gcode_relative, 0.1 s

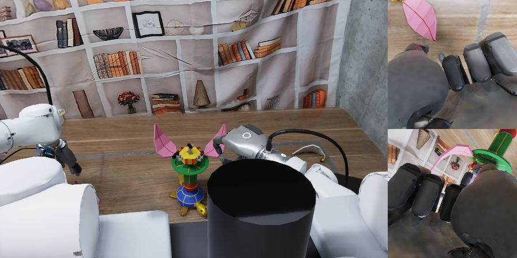R 449 -65 231, 50 29 -82, -79 -23 -57, 5, tips -27 -164 221, -25 -174 222, -7 -148 128, 12 -151 122, 32 -151 116. L 560 374 104, -23 -24 -94, 67 67 -33, 25, tips -41 151 230, -41 184 230, -12 147 136, 10 150 133, 29 151 125. Camera -204 71 813, 80 -8 -59, -10 -99 0

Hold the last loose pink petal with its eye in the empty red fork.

T1 G91 G1 X0.0 Y0.0 Z0.0 A0.0 B0.0 C0.0 S4.6
T2 G91 G1 X-0.8 Y-3.3 Z-7.4 A0.0 B-0.2 C0.1 S24.2
